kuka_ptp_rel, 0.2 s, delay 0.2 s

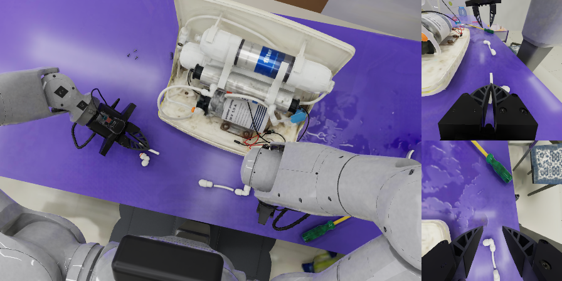R joints 52 -75 -68 -140 -76 -38 -9, 185 -171 75, -15 -18 -97, -98 15 12, 40. L joints 155 32 -105 -102 -54 -34 -45, 249 166 37, -25 -78 -58, -96 28 4, 7. Camera 150 -32 945, 16 4 -99, 21 -98 0

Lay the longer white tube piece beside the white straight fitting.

R: GRIP(39.7)
L: PTP_REL {A1 -0.38, A2 0.17, A3 0.86, A4 -1.29, A5 0.21, A6 0.37, A7 1.85}
L: GRIP(0.0)
